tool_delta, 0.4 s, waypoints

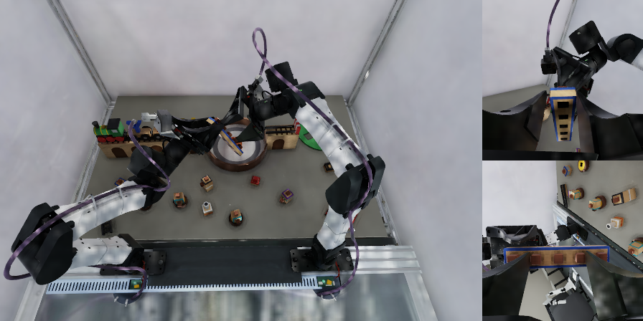R -19 582 482, -85 52 6, 52 85 0, 78. L -67 534 467, 65 -44 63, 53 -33 -78, 40. Camera 902, 1 84 54, 100 -2 0

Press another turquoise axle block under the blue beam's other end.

R510500496501503499459 L490447421530468494499
